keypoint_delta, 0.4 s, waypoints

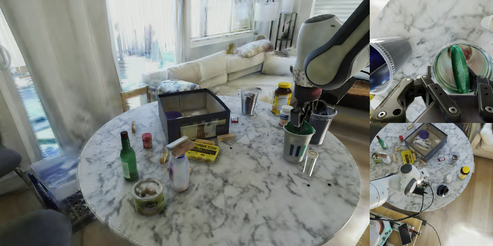R 390 370 680, 16 98 16, -74 22 -63, 56. Camera 497, -1 46 89, 100 2 0

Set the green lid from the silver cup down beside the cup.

R496480489479508489503496495
